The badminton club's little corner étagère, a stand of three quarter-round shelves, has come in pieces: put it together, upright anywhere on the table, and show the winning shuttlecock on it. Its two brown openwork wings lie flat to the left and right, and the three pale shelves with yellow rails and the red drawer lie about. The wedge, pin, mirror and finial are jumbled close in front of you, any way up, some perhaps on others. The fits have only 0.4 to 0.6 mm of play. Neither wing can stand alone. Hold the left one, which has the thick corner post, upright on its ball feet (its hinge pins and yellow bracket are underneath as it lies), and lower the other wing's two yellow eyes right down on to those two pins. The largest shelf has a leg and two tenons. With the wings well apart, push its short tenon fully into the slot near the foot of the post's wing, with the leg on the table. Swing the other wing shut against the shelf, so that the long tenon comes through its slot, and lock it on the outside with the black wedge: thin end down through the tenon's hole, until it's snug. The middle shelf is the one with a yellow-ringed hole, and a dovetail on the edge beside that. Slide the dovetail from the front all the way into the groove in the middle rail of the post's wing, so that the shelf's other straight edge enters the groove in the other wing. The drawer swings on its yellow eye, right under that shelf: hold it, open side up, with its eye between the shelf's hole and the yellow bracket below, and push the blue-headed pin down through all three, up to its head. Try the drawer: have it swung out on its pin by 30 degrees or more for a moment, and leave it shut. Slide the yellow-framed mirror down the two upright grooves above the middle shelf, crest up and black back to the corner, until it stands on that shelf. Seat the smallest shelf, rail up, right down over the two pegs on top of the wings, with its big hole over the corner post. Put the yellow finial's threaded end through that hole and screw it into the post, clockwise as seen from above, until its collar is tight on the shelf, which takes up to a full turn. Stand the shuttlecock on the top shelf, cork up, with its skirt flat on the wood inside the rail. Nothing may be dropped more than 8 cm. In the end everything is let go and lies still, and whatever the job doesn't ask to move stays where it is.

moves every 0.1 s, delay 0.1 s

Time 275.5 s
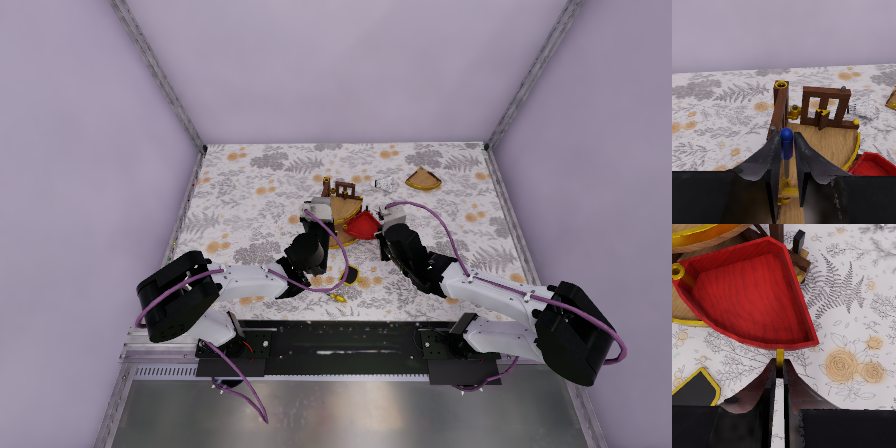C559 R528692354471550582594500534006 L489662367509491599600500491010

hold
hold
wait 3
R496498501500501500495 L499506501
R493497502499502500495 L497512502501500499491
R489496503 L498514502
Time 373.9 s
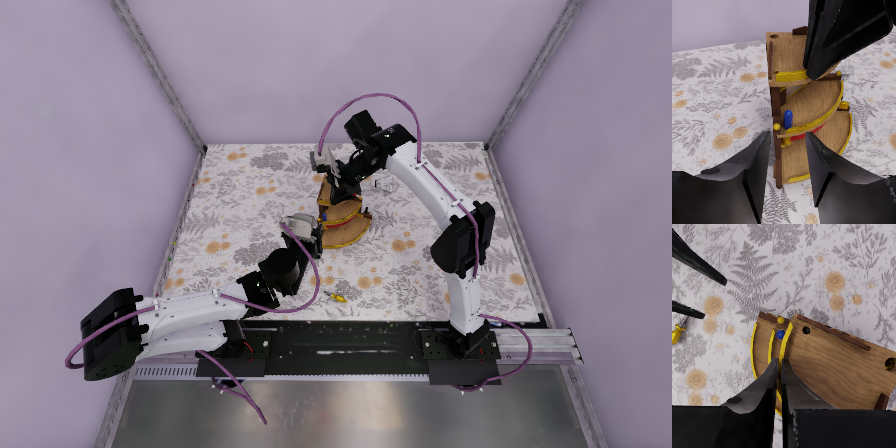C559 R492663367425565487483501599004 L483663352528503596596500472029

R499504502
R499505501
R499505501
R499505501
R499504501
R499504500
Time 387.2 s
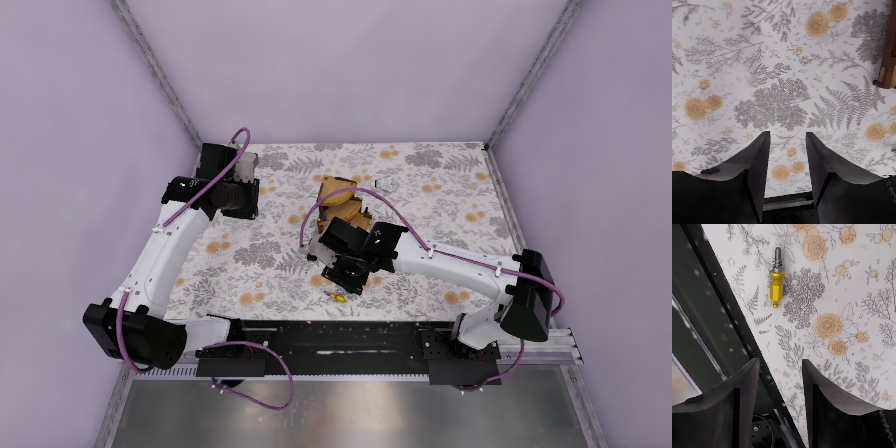C559 R502687317465593509535504593035 L440664361510582557598501481029

R486541497503506499500
R490533498502505499500
R493527498502504499500
R496522498502503499500
R498521496502502499500
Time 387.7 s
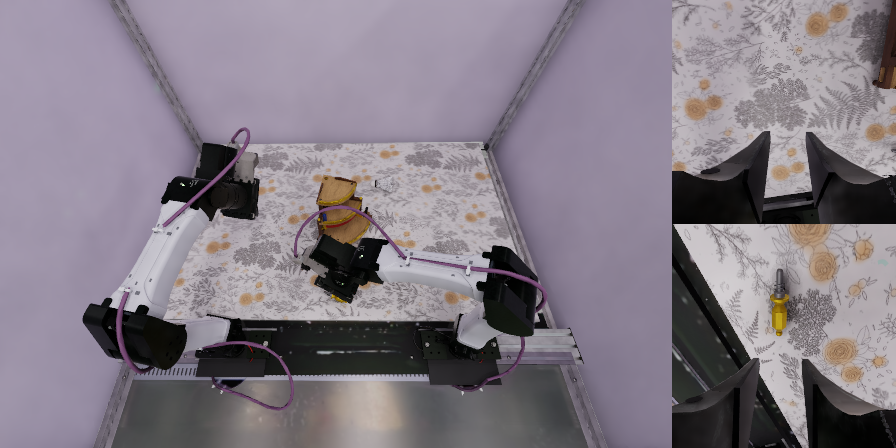C559 R498698316466593512539502592035 L440664361510582557598501481029

R501521495501502498500
R502519495501502498500
R502517496501502498500
R502517495501502497500
R503517495500502497500
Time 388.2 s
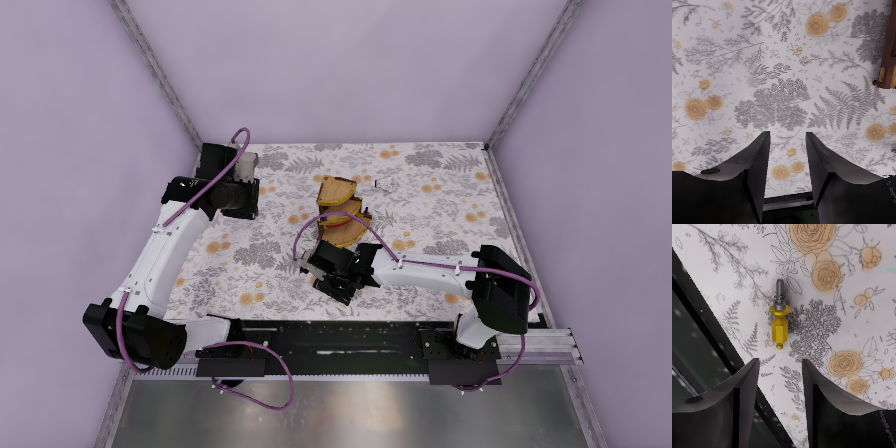C559 R497702316467593513539502592035 L440664361510582557598501481029

R503516494500501497500
R504513495
R505510495
R505508495
R506508494
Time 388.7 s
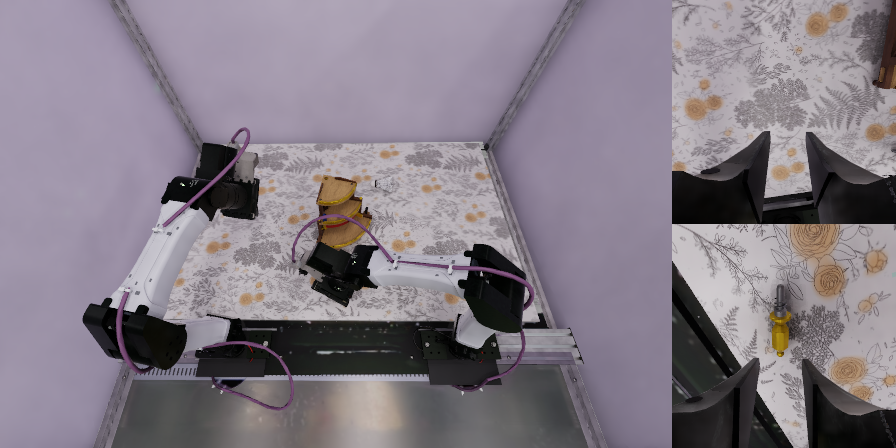C559 R497704316467594513539502592035 L440664361510582557598501481029

R506508494
R506508494
R505507495
R503503498
hold
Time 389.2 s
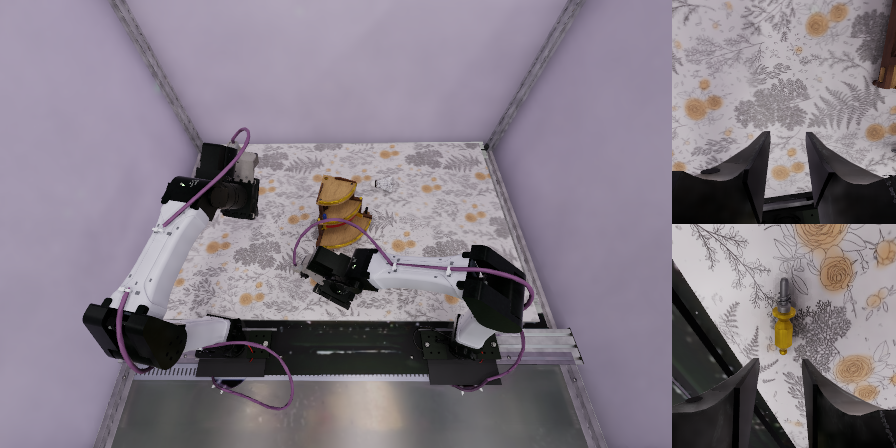C559 R498707315469594512540501592035 L440664361510582557598501481029

hold
hold
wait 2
R497506501
R495511503501500501500
R493515504
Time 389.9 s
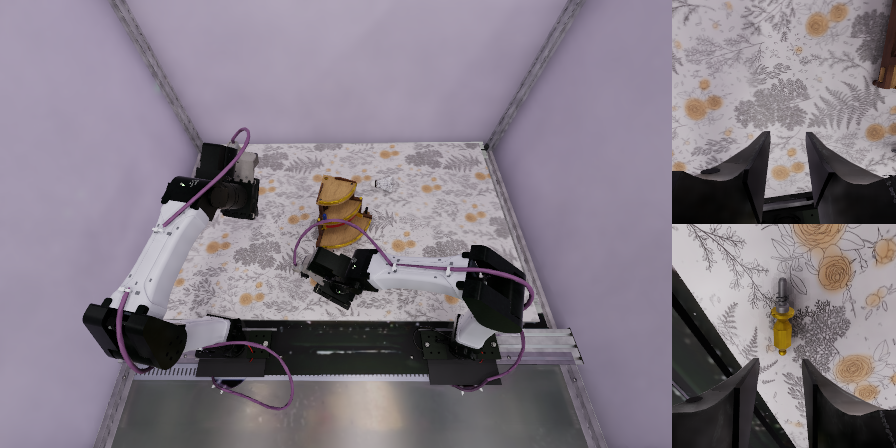C559 R498707315469594513540500592035 L440664361510582557598501481029

R495514503
R495512503
R496510502
R497510502
R499511501
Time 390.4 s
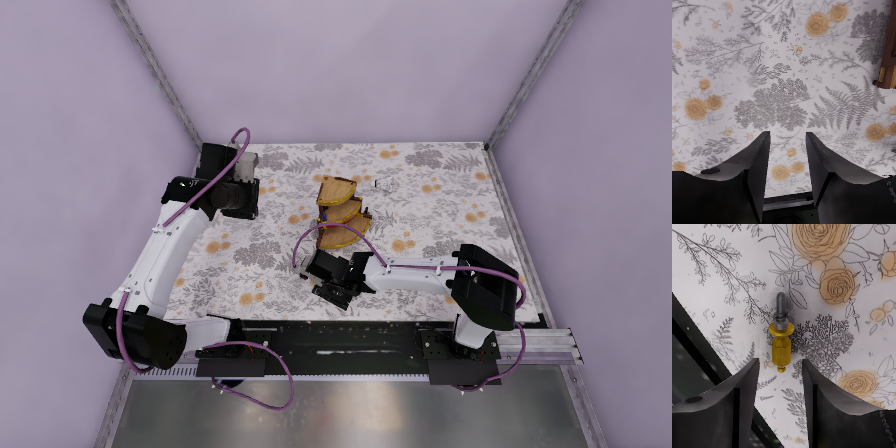C559 R497711316468594514540500591035 L440664361510582557598501481029

R500511501
R499511501499500499500
R499509501
R499506501
R499503501
